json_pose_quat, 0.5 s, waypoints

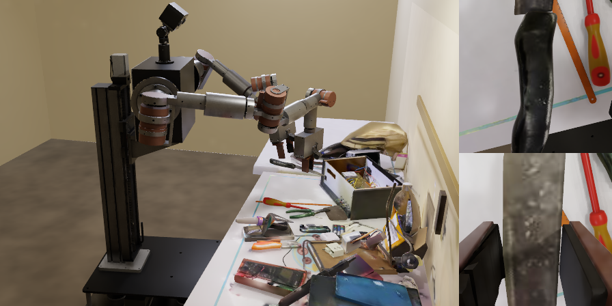R 635 -75 150, 0 0 -100, -53 -84 0, 25. L 551 -29 192, 19 -9 -98, -43 -90 0, 72. Base. Camera 530 -1906 869, -10 93 -34, 99 11 0
{"right": {"position": [0.635, -0.075, 0.150], "rotation": [0.001, 0.960, -0.279, 0.002], "gripper": 0.025}, "left": {"position": [0.551, -0.029, 0.192], "rotation": [0.024, 0.970, -0.220, 0.102], "gripper": 0.072}, "base": [0.000, 0.000, 0.000]}

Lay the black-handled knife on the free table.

{"right": {"position": [0.634, -0.078, 0.168], "rotation": [0.006, 0.962, -0.273, 0.002], "gripper": 0.000}, "left": {"position": [0.550, -0.030, 0.192], "rotation": [0.023, 0.969, -0.222, 0.103]}}
